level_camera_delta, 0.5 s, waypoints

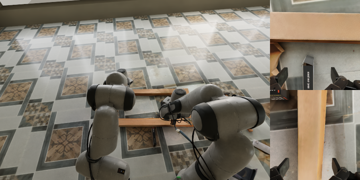R 261 1023 532, 0 100 0, -2 0 100, 89. L -115 1053 762, 1 100 1, 100 -1 1, 89. Camera 1091, -2 77 63, 100 2 0

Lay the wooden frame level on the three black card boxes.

R500499500500500500501 L520442519499463500501
